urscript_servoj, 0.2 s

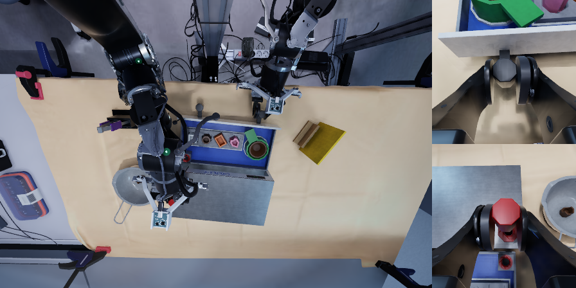R joints 20 2 -20 105 -7 -27 -69, 420 -108 179, 84 -9 -53, -12 -99 -1, 22. L joints 26 -23 26 112 -9 24 18, 233 121 43, 87 -10 -48, -12 -99 0, 21. Camera 148 1 553, 32 -2 -95, 0 100 -2
servoj([0.3462, 0.0300, -0.3497, 1.8398, -0.1158, -0.4632, -1.2037]) # right
rq_move(193) # right
servoj([0.4612, -0.3964, 0.4456, 1.9501, -0.1543, 0.4261, 0.3092]) # left
rq_move(196) # left

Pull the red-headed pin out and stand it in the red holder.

servoj([0.3472, 0.0394, -0.3583, 1.8415, -0.1207, -0.4726, -1.2119]) # right
rq_move(235) # right
servoj([0.4694, -0.3968, 0.4476, 1.9533, -0.1493, 0.4300, 0.3117]) # left
rq_move(234) # left
